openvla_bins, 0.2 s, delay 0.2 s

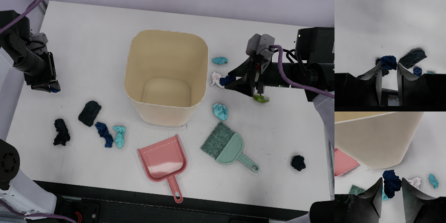R 175 -89 590, -87 -14 48, 31 -91 29, 33. L -366 -80 690, -6 12 99, 97 -22 8, 28. Camera 746, 2 -28 -96

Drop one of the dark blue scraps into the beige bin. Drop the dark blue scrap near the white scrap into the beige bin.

127 126 112 130 134 138 72 128 128 128 128 128 128 61
